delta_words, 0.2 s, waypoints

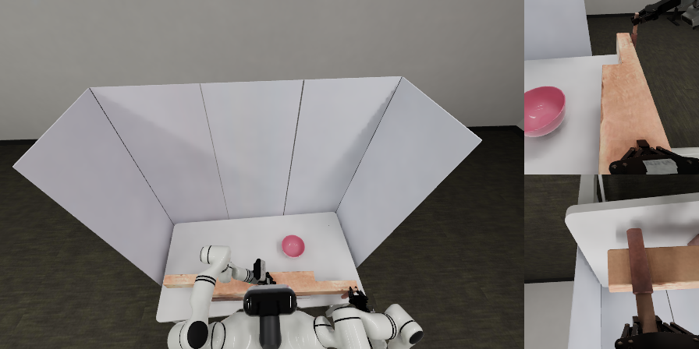R 472 1214 289, -4 41 91, -100 -1 -3, 24. L 70 1264 334, 71 70 2, 3 0 -100, 0. Camera 1421, 0 75 66, 100 -1 0

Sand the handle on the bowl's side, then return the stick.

R right 17 down 3 near 5 tipnear 1 tipright 1 close 24 L left 2 down 2 tipleft 1
